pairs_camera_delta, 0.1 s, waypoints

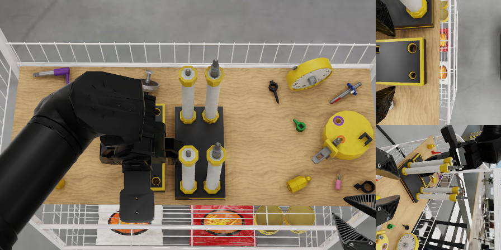R 225 123 850, -72 -45 53, 65 -71 27, 27. L -74 65 1049, -1 26 97, -100 0 -1, 79. Camera 1025, 0 -35 -94

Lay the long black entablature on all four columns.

R: position x=+0 y=+0 z=+0 grip=-1 | L: position x=-1 y=+1 z=+3 rotation rx=+0.0 ry=+0.0 rz=+0.0 grip=+1
